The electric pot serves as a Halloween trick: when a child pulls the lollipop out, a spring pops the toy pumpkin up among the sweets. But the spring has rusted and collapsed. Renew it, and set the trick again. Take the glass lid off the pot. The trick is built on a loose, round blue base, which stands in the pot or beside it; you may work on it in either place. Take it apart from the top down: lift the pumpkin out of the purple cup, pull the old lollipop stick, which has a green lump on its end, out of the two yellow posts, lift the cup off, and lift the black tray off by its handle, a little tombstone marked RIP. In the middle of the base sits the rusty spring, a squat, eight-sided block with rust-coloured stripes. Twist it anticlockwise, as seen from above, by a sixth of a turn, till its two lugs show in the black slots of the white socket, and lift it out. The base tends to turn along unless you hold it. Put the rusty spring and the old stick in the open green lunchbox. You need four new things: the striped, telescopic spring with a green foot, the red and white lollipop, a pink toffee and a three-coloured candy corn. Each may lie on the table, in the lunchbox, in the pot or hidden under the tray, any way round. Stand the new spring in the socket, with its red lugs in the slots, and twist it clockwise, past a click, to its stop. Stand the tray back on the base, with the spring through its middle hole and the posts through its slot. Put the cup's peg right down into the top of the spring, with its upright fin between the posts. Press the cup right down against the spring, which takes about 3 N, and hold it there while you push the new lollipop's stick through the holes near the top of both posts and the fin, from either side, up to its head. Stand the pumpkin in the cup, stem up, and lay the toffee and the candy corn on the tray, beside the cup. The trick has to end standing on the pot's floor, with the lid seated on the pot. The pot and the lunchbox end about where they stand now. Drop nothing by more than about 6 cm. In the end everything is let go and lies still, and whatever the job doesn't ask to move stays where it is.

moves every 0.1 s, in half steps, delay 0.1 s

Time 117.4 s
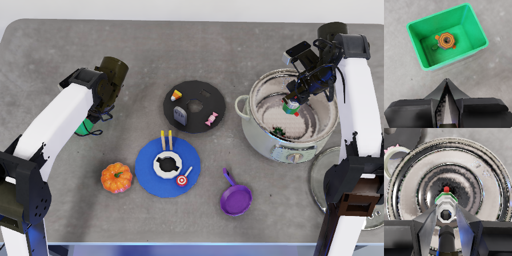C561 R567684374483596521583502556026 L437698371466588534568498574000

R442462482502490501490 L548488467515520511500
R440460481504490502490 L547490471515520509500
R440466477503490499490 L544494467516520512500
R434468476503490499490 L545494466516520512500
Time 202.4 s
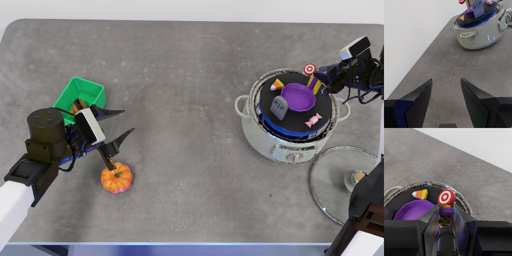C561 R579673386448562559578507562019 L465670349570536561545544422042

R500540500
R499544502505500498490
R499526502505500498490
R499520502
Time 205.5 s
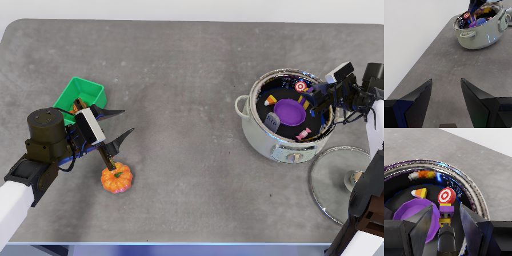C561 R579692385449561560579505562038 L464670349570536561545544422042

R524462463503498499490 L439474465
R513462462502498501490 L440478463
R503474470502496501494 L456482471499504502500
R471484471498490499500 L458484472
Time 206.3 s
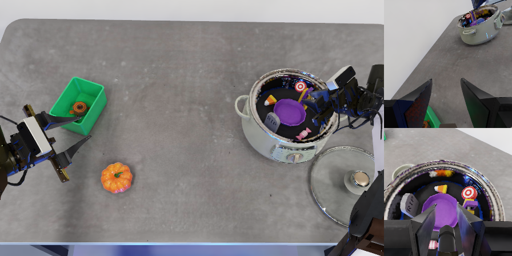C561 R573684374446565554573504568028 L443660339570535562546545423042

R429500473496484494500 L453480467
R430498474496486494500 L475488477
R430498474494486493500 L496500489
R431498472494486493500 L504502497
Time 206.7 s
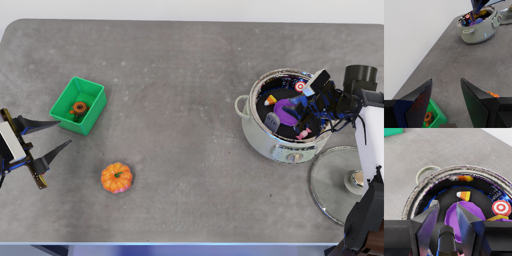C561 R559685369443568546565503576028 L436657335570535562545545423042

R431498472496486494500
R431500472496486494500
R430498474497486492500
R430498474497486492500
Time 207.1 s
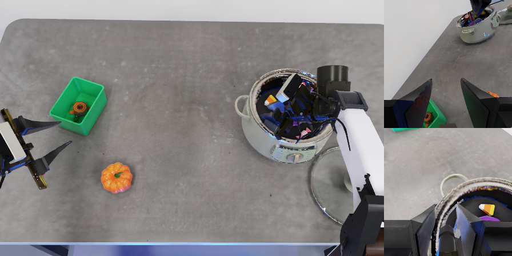C561 R545685363442572538556502583028 L436657335570535562545545423042

R431498472496488494500
R433498473496488494500
R432498475496486494500
R432498475497486492500
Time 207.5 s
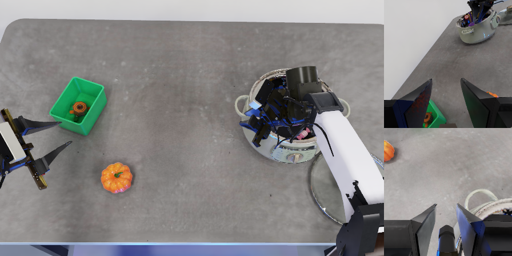C561 R531685358442576530548502588028 L436657335571535561545544423042

R432500475495488491500
R432502475495488491500
R432502475497488492500
R432500475497486492500
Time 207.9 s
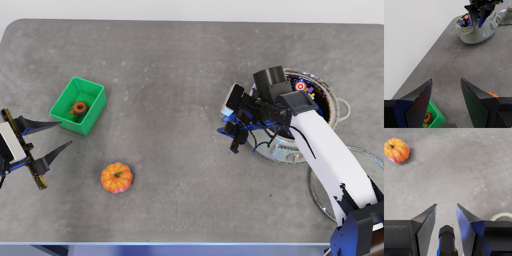C561 R517684353443579523538501592028 L436657335571535561545544422042

R432500475497486492500
R432502475497488492500
R432504475497488492500
R431506477497488492500
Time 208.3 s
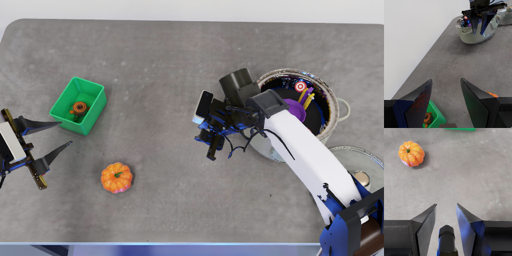C561 R503684348446582516529500596028 L436657335571535561545544422042

R431510477497486492500
R432512475497486492500
R434516476498486490500
R434520476500486491500
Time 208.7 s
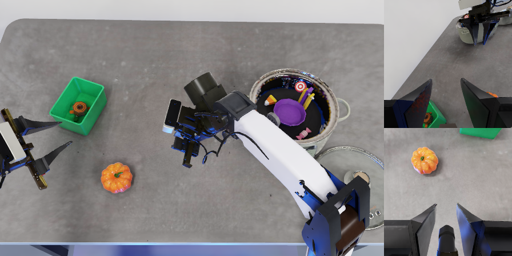C561 R489686343449585510518500598028 L436657335571535561545544422042

R434524476500486491500
R436526477500488491500
R436528477500488491500
R441526479499488493500
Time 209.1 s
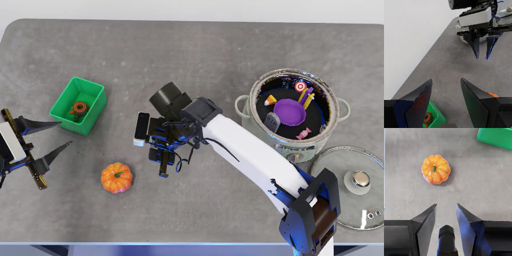C561 R476690338453588505508499600028 L436657335571535561545544422042

R464518488498492495500
R471514491498494495500
R471514491500494496500
R472518489500494496500
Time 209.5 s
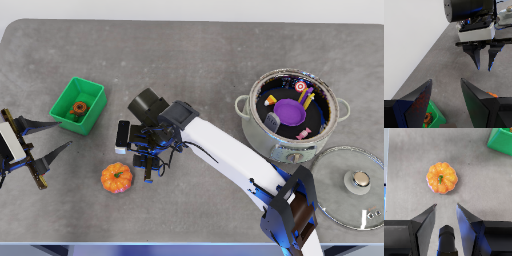C561 R468694335456590502503499600028 L436657335571535561545544422042

R476514489500494496500
R481510493
R486510498499496497500
R486510496
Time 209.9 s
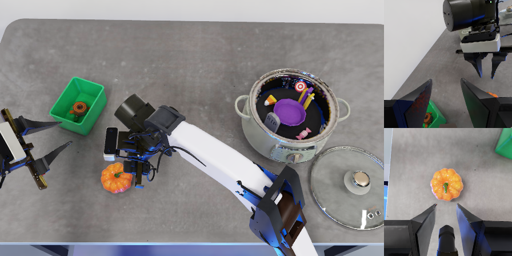C561 R463695333457590500499499600028 L436657335571535561545544422042

R486510496499496497500
R486508496
R487510494499498497500
R493508497
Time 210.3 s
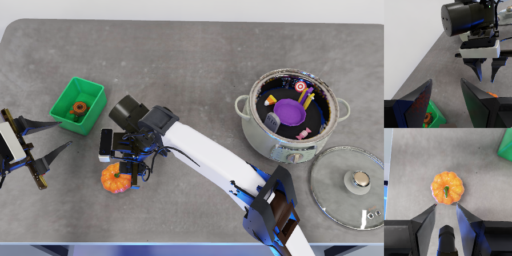C561 R461697333458591499498499600028 L436657335571535561545544422042

R498506499
R500504500
R499504502
R499504502
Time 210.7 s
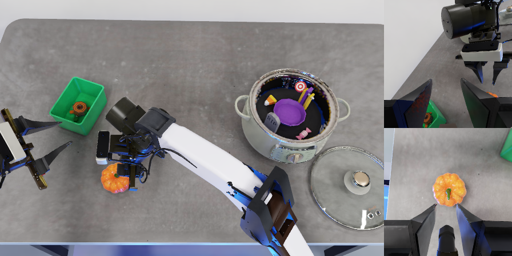C561 R460697332459591499497500600028 L436657335571535561545544422042

R499504502
hold
hold
hold
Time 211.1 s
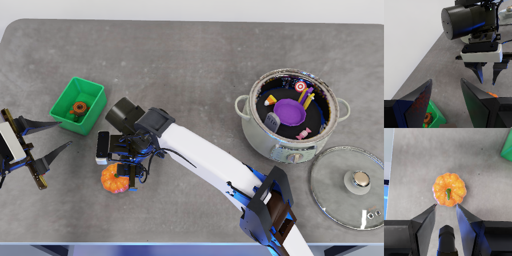C561 R460697332459591499497500600028 L436657335571535561545544422042

hold
R491522500500496500500
R485540500
R483536499
R483526499502496501500
R483522499
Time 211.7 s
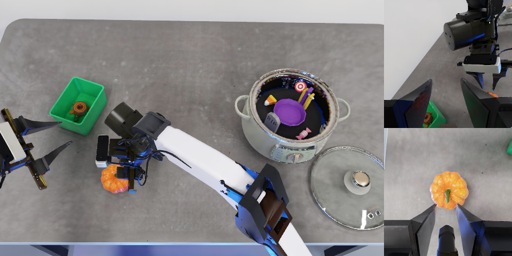C561 R458704332460592498496500600028 L436657335571535561545544422042

R483526499
R489516499
R491512500
R491512500
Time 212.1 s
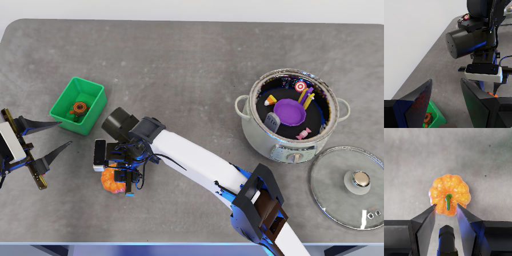C561 R456707332460592498495500600028 L436657335571535561545544422042

R489516499
R490516498
R490512498
R492510498
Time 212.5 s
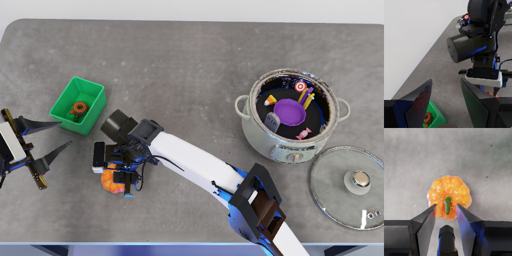C561 R455710332460592498494500600028 L436657335571535561545544422042

R494510499
R494508499
R496504500
R496502498500498500472
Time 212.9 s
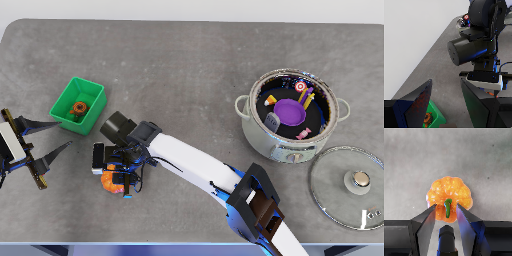C561 R455712332460592498494499600028 L436657335571535561545544422042

R496500498500498500472
R499500497500498500487
R499500497500500500495
R499500497500500500495
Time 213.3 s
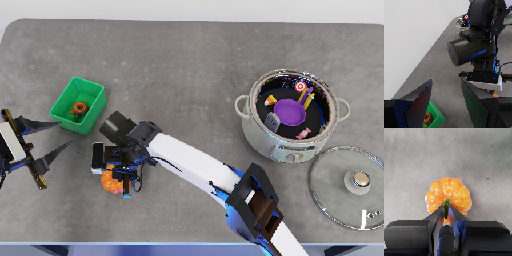C561 R454712332460592498494499600006 L436657335571535561545544422042

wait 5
R501474498
R501448498
R520428509499504502496
R542424515500506500496
R564416523500512500496
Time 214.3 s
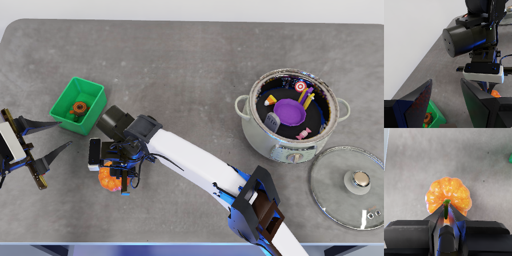C561 R456703332460592498494499600005 L436657335571535561545544422042

R575408528501516503496
R581408529501516503496
R582412527502516501496
R586420529502516501496
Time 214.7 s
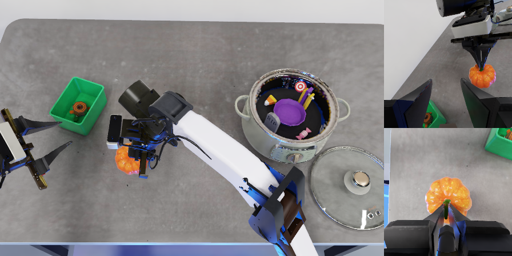C561 R469686337459591503504499600005 L436657335571535561545544422042

R592424530501516503496
R588446530501514503496
R577464525501510503496
R569474521502508501496
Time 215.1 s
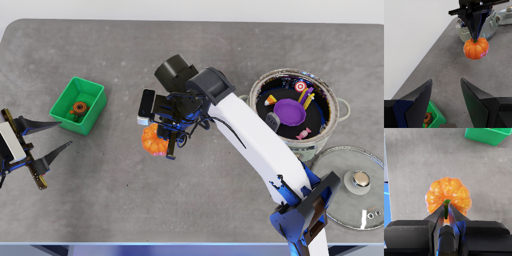C561 R486674342459591508514498599005 L436657335571535561545544422042

R542482513
R546486515501504503496
R559492521501506503496
R573490527503510504496
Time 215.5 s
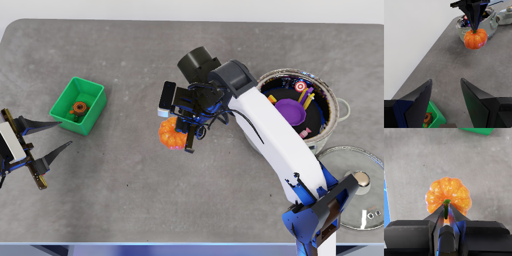C561 R496672345460591509518498598005 L436657335571535561545544422042

R546488519505506504496
R543490518505504504496
R554492521505506504496
R572490529505510504496
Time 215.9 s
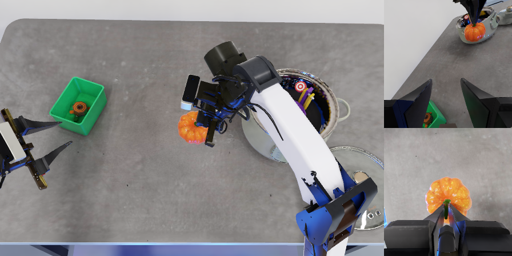C561 R507672349461591512524498597005 L436657335571535561545544422042

R545488521505506504496
R543490518503504504496
R554492521503506504496
R574492526504508502496
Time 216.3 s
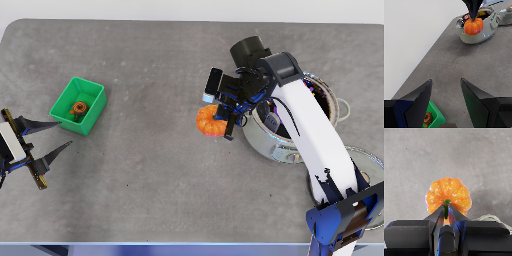C561 R518672353461591515529497596005 L436657335571535561545544422042

R548490516504504502496
R542490513503504504496
R556492517503506504496
R574492526504510502496
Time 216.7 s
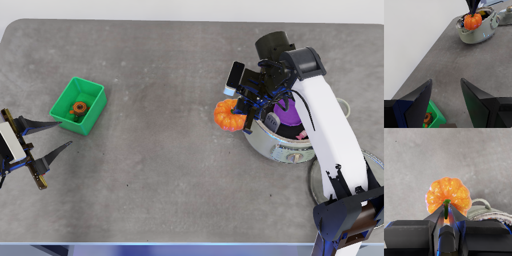C561 R529672357462591517533496594005 L436657335571535561545544422042

R546492515
R542492513501504503496
R555494519501506503496
R574496526501508503496
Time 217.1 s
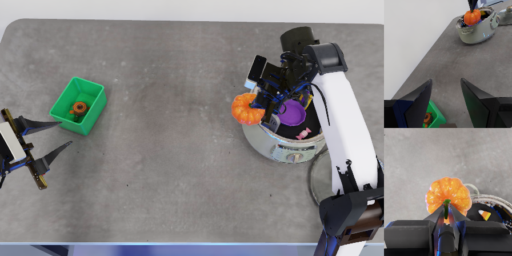C561 R539671361463590521538495592005 L436657335571535561545544422042

R546496515
R542496513501504503496
R555494519503506504496
R569496523503508504496
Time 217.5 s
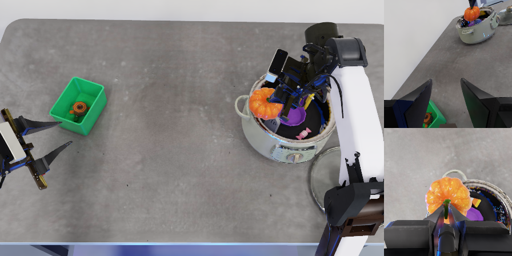C561 R550671365463590523542494590005 L436657335571535561545544422042

R548498516501506503496
R533496511501504503496
R531494510
R535496510501504503496
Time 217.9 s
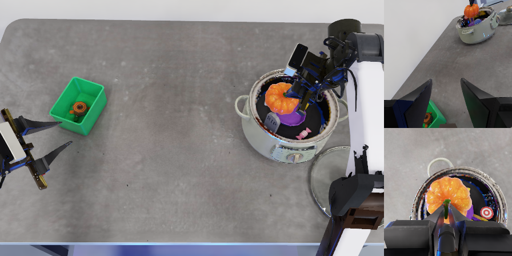C561 R560671368464590525547494588005 L436657335571535561545544422042

R527498508
R521496507501502503496
R517496506
R516496503
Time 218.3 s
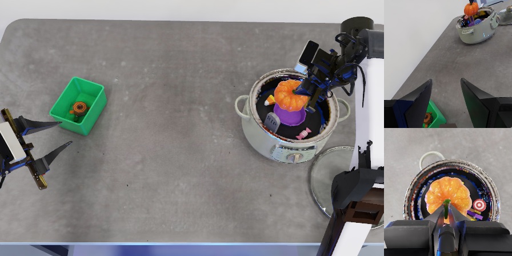C561 R565671370465590526548494587005 L436657335571535561545544422042

R514496504501502503496
R514498504
R515498505
R510498502
